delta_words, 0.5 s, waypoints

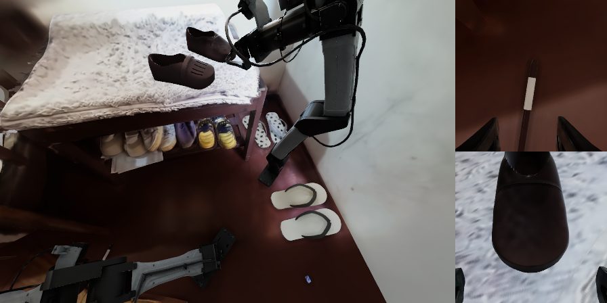R 36 249 481, -69 56 46, 56 0 83, 98. L -460 681 -39, 5 89 45, 100 -2 -8, 43. Camera 750, 1 86 52, 100 -1 0

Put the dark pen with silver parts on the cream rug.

R open 1 L left 1 down 58 cw 1 close 1
